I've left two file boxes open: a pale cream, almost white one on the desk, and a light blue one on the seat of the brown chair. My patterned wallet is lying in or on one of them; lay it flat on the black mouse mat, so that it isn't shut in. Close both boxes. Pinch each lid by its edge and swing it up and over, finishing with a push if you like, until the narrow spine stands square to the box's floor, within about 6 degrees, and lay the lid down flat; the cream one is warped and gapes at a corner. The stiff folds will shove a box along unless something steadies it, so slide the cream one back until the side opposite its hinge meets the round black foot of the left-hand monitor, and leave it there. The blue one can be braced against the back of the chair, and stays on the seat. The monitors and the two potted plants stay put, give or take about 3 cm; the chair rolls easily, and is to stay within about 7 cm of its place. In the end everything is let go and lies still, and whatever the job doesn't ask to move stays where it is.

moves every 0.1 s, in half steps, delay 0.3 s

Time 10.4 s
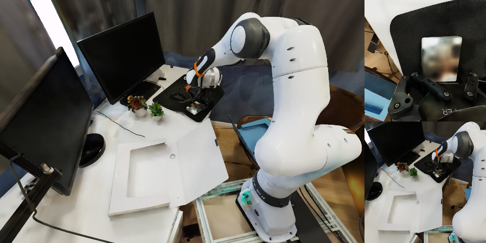C547 R530686453493599493431500572089e566545373

R500496494
R500496494
R500496494
R501496496
R501496496
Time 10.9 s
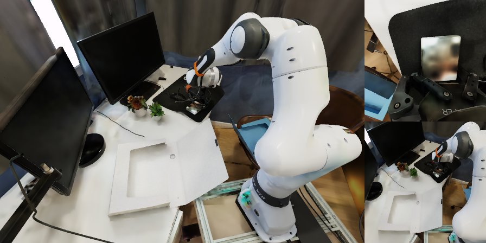C547 R530686454493599493430500572089e566545373

R499496496
R499496498
R499496498
R501496498
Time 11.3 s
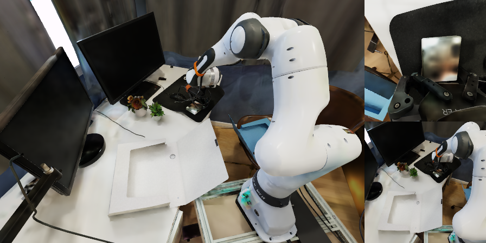C547 R530686454493599492430501572089e566545373

R501496498
R501496498
hold
hold
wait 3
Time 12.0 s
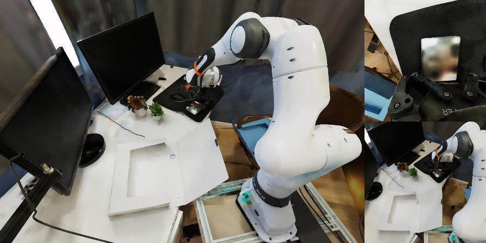C547 R530685454493599492431500572089e566545373

hold
hold
hold
hold
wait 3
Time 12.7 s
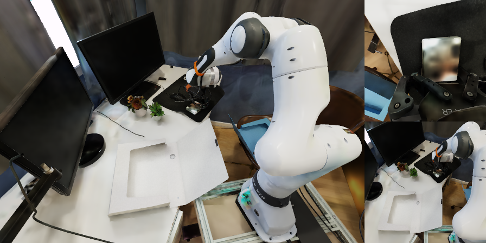C547 R530685453493599492431501572089e566545372

hold
R501466502
R501428502
R504388480497490509495
R510360455491480519495
R518372426484466532487
R527394407478458540491
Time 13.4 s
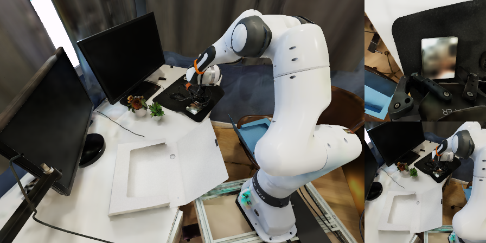C547 R530683454493599493431500572089e566543372

R532420397478452544485
R531438395478450546493
R526446396479450548486
R522446400479450548492
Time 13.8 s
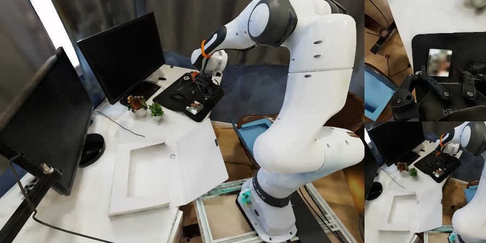C547 R530664447481597484422495562074e573532364

R519442403479450550491
R520440406479450550500
R521440408479450550500
R523440410479452548500
